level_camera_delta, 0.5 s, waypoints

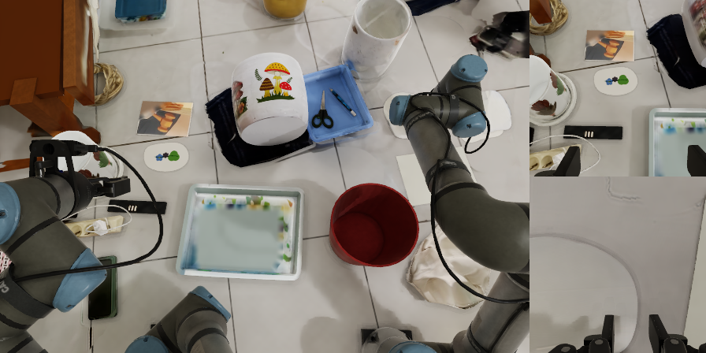R 473 1053 535, 0 100 0, 25 0 -97, 32. L -360 686 234, 1 89 47, 100 0 -3, 88. Camera 1117, -3 94 33, 100 4 0

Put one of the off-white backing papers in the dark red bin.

R494550492500504500499
